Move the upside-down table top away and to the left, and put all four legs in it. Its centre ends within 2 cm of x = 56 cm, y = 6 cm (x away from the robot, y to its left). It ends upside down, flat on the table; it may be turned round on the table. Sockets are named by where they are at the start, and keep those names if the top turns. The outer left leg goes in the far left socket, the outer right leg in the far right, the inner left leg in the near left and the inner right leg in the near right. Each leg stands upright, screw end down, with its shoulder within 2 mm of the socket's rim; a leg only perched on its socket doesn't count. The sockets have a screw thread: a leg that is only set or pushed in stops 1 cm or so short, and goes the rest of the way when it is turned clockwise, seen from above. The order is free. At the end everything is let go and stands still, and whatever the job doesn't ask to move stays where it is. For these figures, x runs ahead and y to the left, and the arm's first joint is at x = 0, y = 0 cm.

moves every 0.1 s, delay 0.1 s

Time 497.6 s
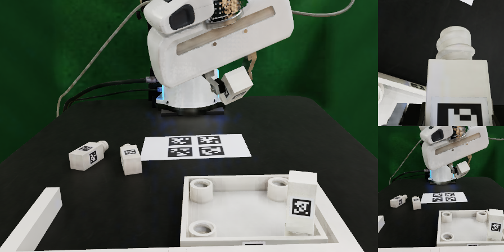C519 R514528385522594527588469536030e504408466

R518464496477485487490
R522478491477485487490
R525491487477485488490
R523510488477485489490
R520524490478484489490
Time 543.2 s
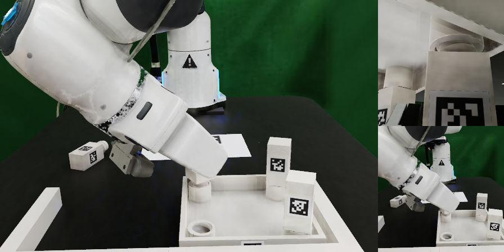C519 R501554375561569538449498586031e490431435

R500499500500500500509
R500498501
R500497502
R500497502
R500497502496500506540
R500497502492499512540
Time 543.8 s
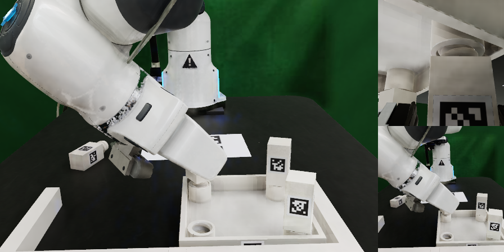C519 R500555374561570537449499586055e491431436

R501496503489499518525
R502492509488499522506
R503489512488499524500
R502487515487500524500
R500487516487500524500
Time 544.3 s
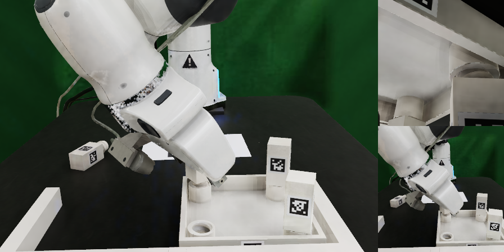C519 R501556371542588525448501586079e496426439

R499488516487500524500
R498489516487500524500
R498489515487501523500
R499489515487501523500
R499489515486501522500
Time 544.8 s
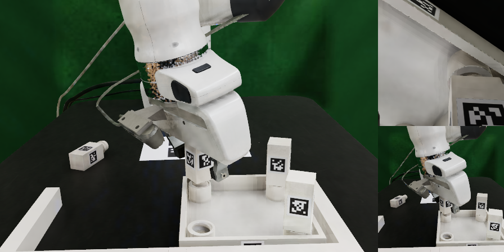C519 R500555371513599508447500585079e504420446

R500490514489478514500
R501491514493455507500
R498492512496437503500
R496492510498428501500
R496492509499424500500
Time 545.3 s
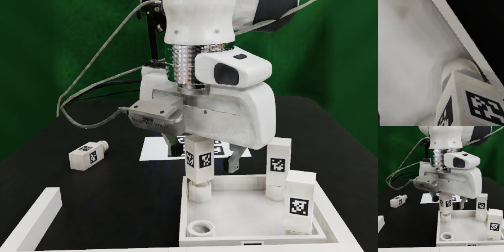C519 R501555373499600501411499546079e506418448

R498492509499422499500e472491509
R500492509499431499500e472492509
R500493510499440499500
R500493510499455499500
R501494510499466500500
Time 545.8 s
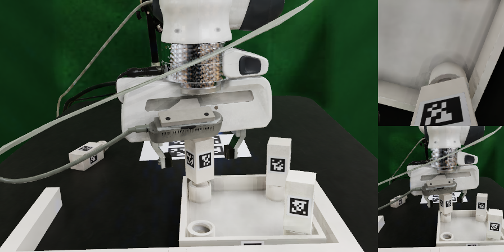C519 R499554373500600501406500465079e498418448

R502494510499479500500
R502494510499488500500e489494509
R502494510500494500500e490494509
R500494510500497500500
R499495510
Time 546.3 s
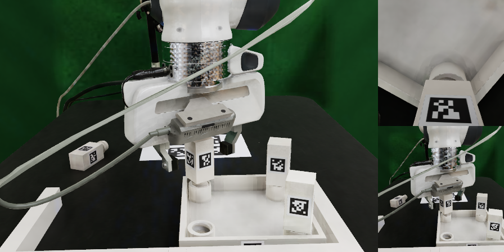C519 R500554372501600500414501449079e495417449

R500495510
R501495510
R501495507
R500496504
R500498501
